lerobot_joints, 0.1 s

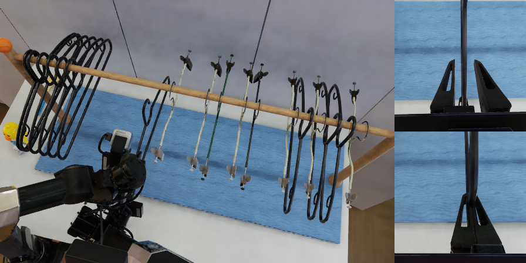R joints 78 129 -91 25 -63 60, 241 69 88, 92 0 -40, 0 -100 0, 4. L joints -56 107 -96 46 39 -44, 305 70 190, 75 1 -66, 0 -100 0, 27. Camera 51 -167 982, 41 10 -91, 24 -97 0
{"right_j1.pos": 77.5, "right_j2.pos": 128.6, "right_j3.pos": -90.6, "right_j4.pos": 24.5, "right_j5.pos": -62.7, "right_j6.pos": 60.2, "right_grip.pos": 4, "left_j1.pos": -55.7, "left_j2.pos": 106.6, "left_j3.pos": -96.1, "left_j4.pos": 46.0, "left_j5.pos": 38.8, "left_j6.pos": -43.8, "left_grip.pos": 28}

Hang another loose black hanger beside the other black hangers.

{"right_j1.pos": 77.5, "right_j2.pos": 128.6, "right_j3.pos": -90.6, "right_j4.pos": 24.5, "right_j5.pos": -62.8, "right_j6.pos": 60.2, "right_grip.pos": 0, "left_j1.pos": -55.3, "left_j2.pos": 106.6, "left_j3.pos": -95.0, "left_j4.pos": 44.4, "left_j5.pos": 38.5, "left_j6.pos": -43.3, "left_grip.pos": 29}
